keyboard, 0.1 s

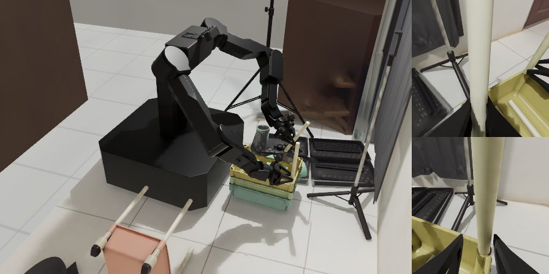R 380 1177 1398, 97 25 -3, -3 2 -100, 38. L 425 1111 1575, 53 40 -75, -82 -1 -58, 13. Base. Camera 1403, 0 56 83, 100 0 0

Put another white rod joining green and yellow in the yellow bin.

R> d7 f1 s4 x18 L> a3 f7 w10 i3 q3 j2 x13
